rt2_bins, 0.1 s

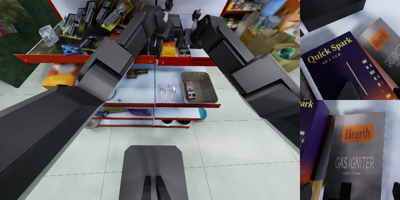R 728 -153 354, 59 23 -78, 15 -97 -18, 82. L 763 -61 378, 49 -50 -71, -61 -78 12, 0. Base. Camera 216 26 656, 50 1 -87, 1 -100 -1

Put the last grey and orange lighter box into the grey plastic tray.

0 127 128 125 128 128 128 43 128 128 128 128 128 128 255 128 128 128
